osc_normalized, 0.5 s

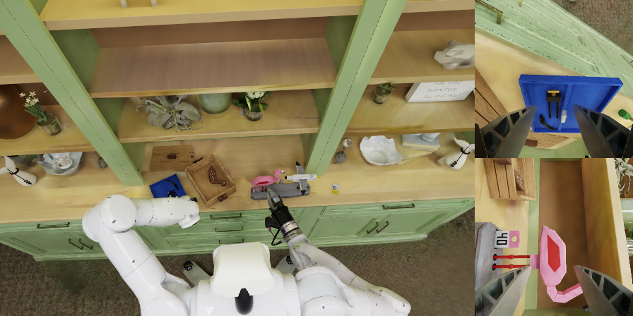R 447 -151 135, 93 36 1, -1 -1 100, 55. L 454 263 59, 46 24 -85, -45 89 1, 44. Camera -85 4 1265, 54 -2 -84, -7 -100 -2

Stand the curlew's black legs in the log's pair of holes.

[-0.001, 0.053, -0.003, -0.003, -0.002, -0.009, -0.28, 0.000, 0.000, 0.000, 0.000, 0.000, 0.000, -0.01]
